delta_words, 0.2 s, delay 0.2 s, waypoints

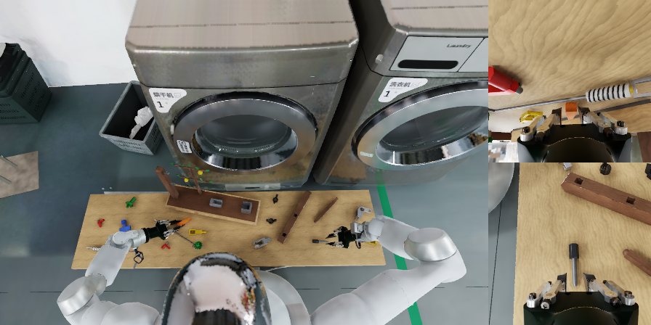R 357 1347 304, -49 87 4, 8 0 100, 25. L -335 1372 396, 75 50 43, -51 2 86, 25. Camera 1491, -2 88 47, 100 2 0

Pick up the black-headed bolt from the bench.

R left 7 down 13 away 1 cw 1 open 1 L right 0 tipnear 1 open 1
